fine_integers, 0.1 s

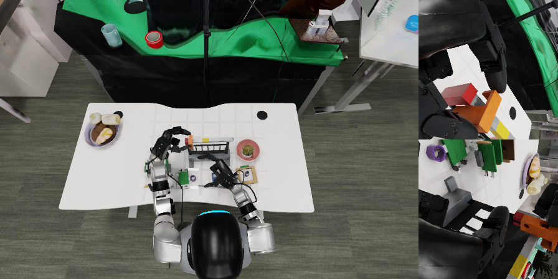R 278 27 161, -8 97 -22, 95 15 29, 103, tips -12 26 125, -9 147 124, -44 50 62. L 394 71 243, -4 -98 -19, -98 8 -20, 42, tips -16 -61 127, -16 -114 126, -52 -47 58. Camera 1 3 1077, 42 -2 -91, -8 -100 -2
27828,2744,16137,-11091,-16502,-12316,10300,-1231,2573,12500,-887,14650,12359,-4376,5049,6204,39372,7071,24302,11882,-15371,12217,4187,-1582,-6143,12692,-1647,-11430,12605,-5159,-4746,5837

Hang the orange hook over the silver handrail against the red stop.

27832,2719,16116,-11108,-16495,-12301,10300,-1231,2573,12500,-887,14650,12359,-4376,5049,6204,39400,7096,23975,11945,-15262,12146,2786,-1581,-6149,12690,-1656,-11458,12608,-5159,-4746,5837
